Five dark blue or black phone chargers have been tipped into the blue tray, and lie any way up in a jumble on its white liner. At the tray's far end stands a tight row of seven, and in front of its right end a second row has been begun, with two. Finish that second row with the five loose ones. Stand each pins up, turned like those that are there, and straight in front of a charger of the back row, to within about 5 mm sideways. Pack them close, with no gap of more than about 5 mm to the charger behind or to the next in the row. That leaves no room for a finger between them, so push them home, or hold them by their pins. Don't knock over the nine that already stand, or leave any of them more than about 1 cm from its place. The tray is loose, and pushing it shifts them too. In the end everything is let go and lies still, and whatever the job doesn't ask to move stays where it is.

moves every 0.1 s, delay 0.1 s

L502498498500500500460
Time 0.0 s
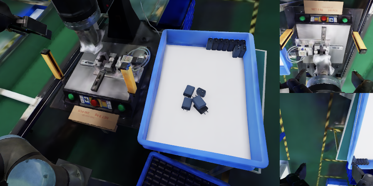C559 R626583295514587547403501526087 L412586358511588547403498526088

L503495497500500500460
L503495497503521511460
L501496499505541522460
L500498500507556530476
L500498500507555530484
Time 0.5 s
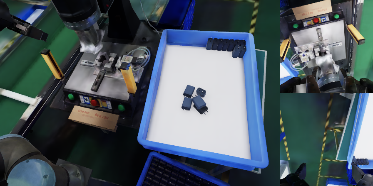C559 R626583295514587547403501526087 L413584357511588547419481555037

L500499500507556530500
L500499500507555530500
L500499500504535519500
L500499500502514508500
hold
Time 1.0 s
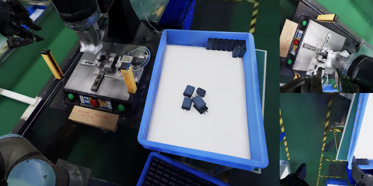C559 R626583295514587547403501526087 L413584357511588547490454588029

hold
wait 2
L506501502499502500500
L521505508497508503500
L544510516494517506500
L569517521492527510500
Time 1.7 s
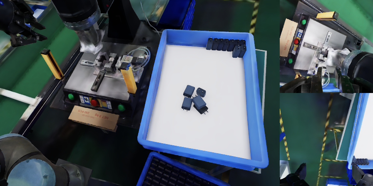C559 R626583295514587547403501526087 L417585359512589544497456590029

L590526522490534511500
L609536518488540513500
L622547511487544514500
L631558500487548514500
L634569487486549513500
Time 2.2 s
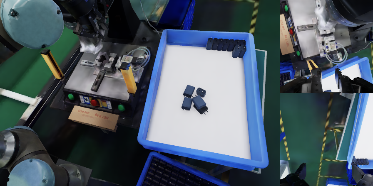C559 R626583295514587547403501526087 L463600367513597520556476580029

L632576473486548512500
L622581461486546512500
L608582452487543510500
L591579449488538509500
L572570451490531507500
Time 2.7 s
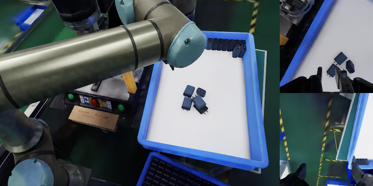C559 R626583295514587547403501526087 L519636352499600494597503522029

L551554460492523505500
L530534474495514503500
L513515489497506501500
L503504497
hold
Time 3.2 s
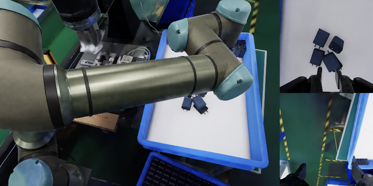C559 R626583295514587547403501526087 L537654338490598486599509494029

hold
hold
L500501502500502500500
L501503504499507499500
L503506508499514498500
L505509512498520497500
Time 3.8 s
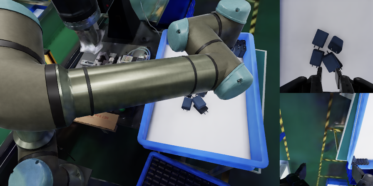C559 R626583295514587547403501526087 L537655339490598485599509488029

L507510514497523496500
L507511516496525496500
L506511515497525496500
L505510514497523497500
L503508511498518497500
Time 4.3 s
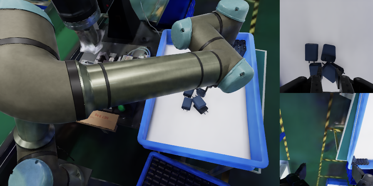C559 R626583295514587547403501526087 L540659345490598484588502453029

L502506508498512498500
L501503503499505499500
L501502501
hold
hold
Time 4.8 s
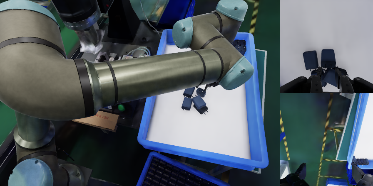C559 R626583295514587547403501526087 L540661347490598484581499441029

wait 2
L500503500
L500505499
L500507499
L499507499
L499506499
L499506499
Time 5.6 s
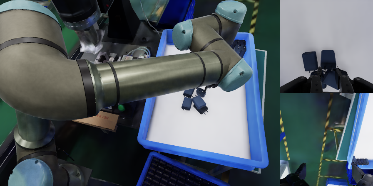C559 R626583295514587547403501526087 L540663347490598484581499441029

L500505499
L500505499
L500504499
L500505498
L500504498
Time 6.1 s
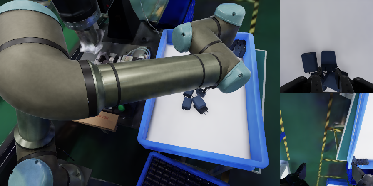C559 R626583295514587547403501526087 L540665347490598484581499441029

L500504498
L500504499
L500504499
L500504499
L499503499
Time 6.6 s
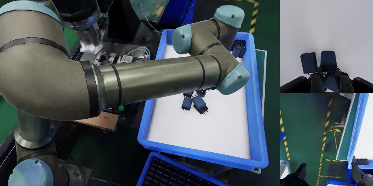C559 R626583295514587547403501526087 L540666347490598484581499441029

L500504499
L500503499
L500503499
L500503498
L500503498
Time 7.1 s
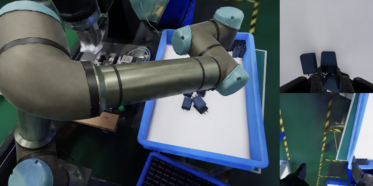C559 R626583295514587547403501526087 L540667347490598484581499441029

L500502499
hold
hold
hold
L500501499500500501472
L500500499500500501472
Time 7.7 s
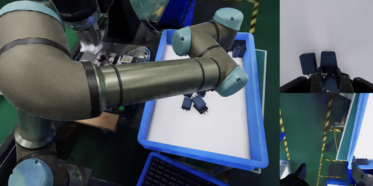C559 R626583295514587547403501526087 L540668347490598484581499441028

L500500500500500500474
L500499501500500500482
L500483500500500500482
L500467500500500500482
L507462509
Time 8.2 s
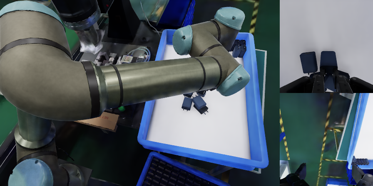C559 R626583295514587547403501526087 L540665346489598483581499441019

L514467518
L511482516503477504490
L504493507505454508490
L499500501507437511490
L500500501507438510490
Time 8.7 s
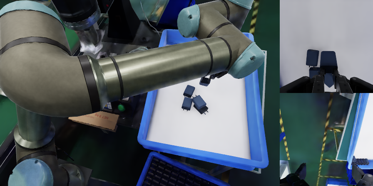C559 R626583295514587547403501526087 L543655351489598484596506474019

L500499501507438510490
L500499501507438510490
L499499500504460507490
L500499500501484503490
hold
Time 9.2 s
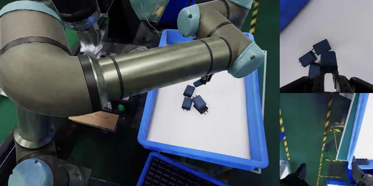C559 R626583295514587547403501526087 L543655351489598484581518555019

hold
hold
hold
L506502506500497498490
L524506520500489494490
L548511540500479488490
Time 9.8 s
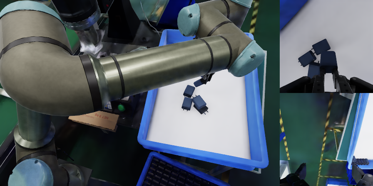C559 R626583295514587547403501526087 L545655352491598483581517557019

L566516560498470484490
L571518575496466481490
L568519584494464479490
L558517585494466479490
L545515578493470481490
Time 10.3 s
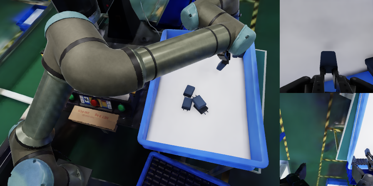C559 R626583295514587547403501526087 L574662382527595482547503588019

L530511563494477485490
L516507540495485490490
L506503517498494496490
L502501504
hold
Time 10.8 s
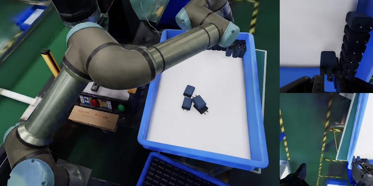C559 R626583295514587547403501526087 L585666404547587486522504598019

hold
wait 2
L501502501
L503504502
L504504503
L503504502
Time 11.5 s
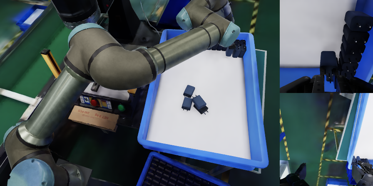C559 R626583295514587547403501526087 L585667404547587486522504598019

L502503502
L502503502501499499490
L503503502
L502503502
L503500501
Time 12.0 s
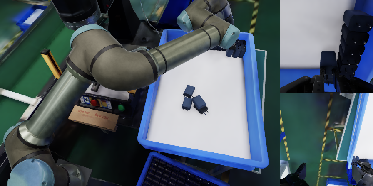C559 R626583295514587547403501526087 L586668405548587487521503598019

L502502501
L501502501
L501502501
L502502501
L502502502
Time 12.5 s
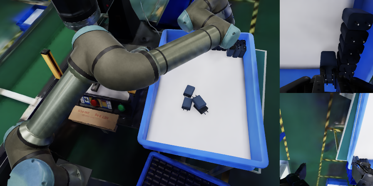C559 R626583295514587547403501526087 L587669406548587487521503598019

L501501501
L501502500
L500502500
L501503500
L501502501
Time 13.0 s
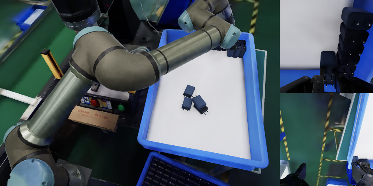C559 R626583295514587547403501526087 L588670406548587487521503598019

L501503501
hold
hold
hold
hold
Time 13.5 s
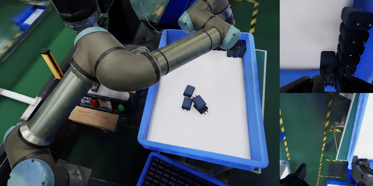C559 R626583295514587547403501526087 L588671406548587487521503598019

L500500500500500500514
L500500500500500500510
L500500500500500500510
hold
hold
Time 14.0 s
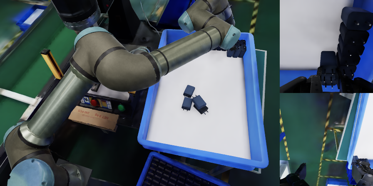C559 R626583295514587547403501526087 L588671406548587487521503598029

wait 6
L498485500
L495470501
L496472501489480503500
L498485502478460505500
L500497501469445508500
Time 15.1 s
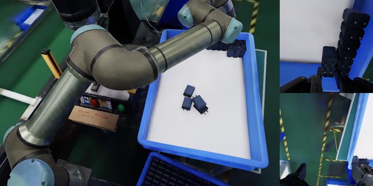C559 R626583295514587547403501526087 L587664406548587487507511599029

L499497500469445508500
L499497501469445508500
L499499500470445508500
L500496501470445508500
L499497500470445508500
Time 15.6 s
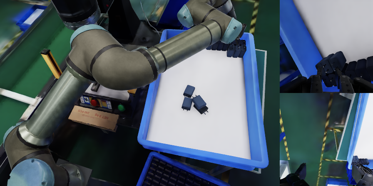C559 R626583295514587547403501526087 L587663407548587487429547552029

L500497500481466505500
L500498499492486502500
L500497500
L500500499
hold
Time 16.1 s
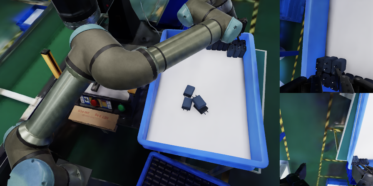C559 R626583295514587547403501526087 L587663407548587487414550511029

hold
L495502494497499502500
L482508477490496506500
L462513454480491513500
L443513432471487519500
L428511415466484525500
L418506406465482528500
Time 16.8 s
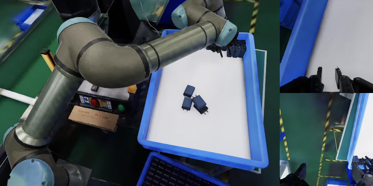C559 R626583295514587547403501526087 L571668389534588467406532488029

L414500406467481530500
L421494414471483528500
L435492430477486523500
L459492455486491515500
L482495480494496507500
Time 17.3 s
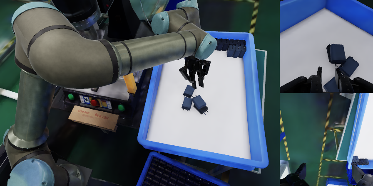C559 R626583295514587547403501526087 L536668351512575435411479460029

L496498495
hold
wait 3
L500501498
L501504497
L501505496
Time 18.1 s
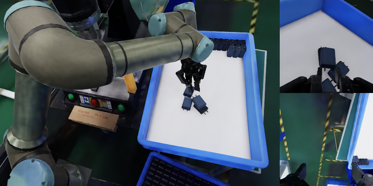C559 R626583295514587547403501526087 L534668347510573432412475459029

L501505497
L500505497499499500500
L500504498
L499504498
L499505499
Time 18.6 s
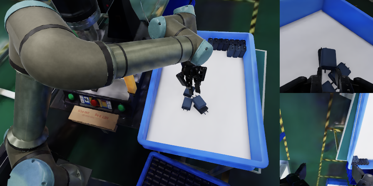C559 R626583295514587547403501526087 L534669346511573432412475459029

L499505498
L500505498
L500504498
L500504499
L500504498
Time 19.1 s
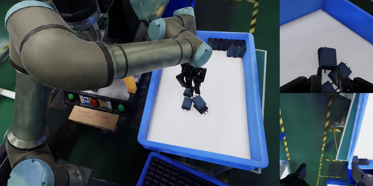C559 R626583295514587547403501526087 L534671345511573432412475459029

L500504498
L500504498
L499504499
L500504498
L500504498
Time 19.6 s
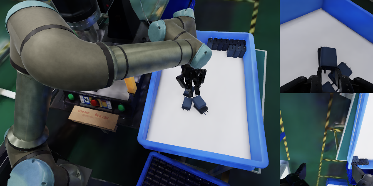C559 R626583295514587547403501526087 L534672345511573432412475459029

L500504498
L499504499
L500504499
L500503499
L500502499
